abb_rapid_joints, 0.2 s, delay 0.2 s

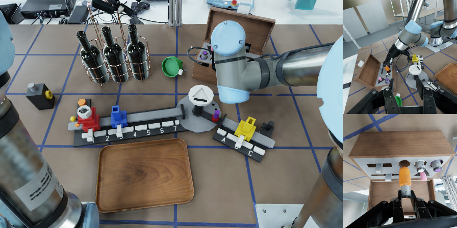R joints 104 -70 117 -183 -116 -156, 630 -197 190, 72 -27 -64, 35 94 0, 22. L joints -81 -112 -72 -122 38 148, 585 120 367, -22 -84 -50, -90 37 -23, 51. Camera 4 6 702, 54 1 -84, 1 -100 -1
T_ROB_R: MoveAbsJ [104.4,-69.6,117.1,-182.9,-115.7,-156.2], vmax, fine, tool0;
T_ROB_R: g_MoveTo 21.9;
T_ROB_L: MoveAbsJ [-80.7,-111.6,-72.0,-122.1,37.7,148.1], vmax, fine, tool0;
T_ROB_L: g_MoveTo 50.7;

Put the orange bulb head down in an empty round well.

T_ROB_R: MoveAbsJ [104.6,-68.4,117.5,-185.2,-115.9,-156.4], vmax, fine, tool0;
T_ROB_R: g_MoveTo 0.3;
T_ROB_L: MoveAbsJ [-80.7,-111.5,-72.0,-122.1,37.6,148.0], vmax, fine, tool0;
T_ROB_L: g_MoveTo 50.2;
